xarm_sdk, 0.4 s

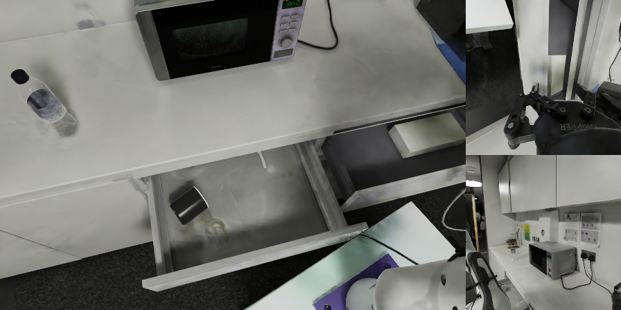R 154 -453 382, 60 -18 -78, 75 -22 63, 88. Camera 170 305 1118, 40 -23 -89, -50 -86 -1
arm.set_servo_cartesian([153.7, -453.4, 382.2, 141.2, 0.0, 73.2])
arm.set_gripper_position(850)

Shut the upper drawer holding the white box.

arm.set_servo_cartesian([111.8, -423.5, 351.7, 135.9, 0.0, 73.5])
